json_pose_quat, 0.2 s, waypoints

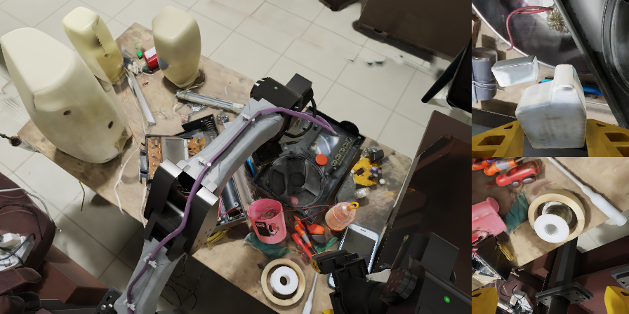R 241 -128 168, -1 37 -93, -73 -63 -25, 71. L 468 119 88, 7 20 -98, -62 -76 -20, 40. Camera 150 0 757, 37 20 -90, 48 -88 0
{"right": {"position": [0.241, -0.128, 0.168], "rotation": [0.172, -0.900, 0.392, 0.079], "gripper": 0.071}, "left": {"position": [0.468, 0.119, 0.088], "rotation": [0.106, -0.938, 0.330, 0.001], "gripper": 0.040}}

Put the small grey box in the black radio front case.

{"right": {"gripper": 0.072}, "left": {"position": [0.456, 0.077, 0.106], "rotation": [0.101, -0.941, 0.323, -0.020], "gripper": 0.030}}
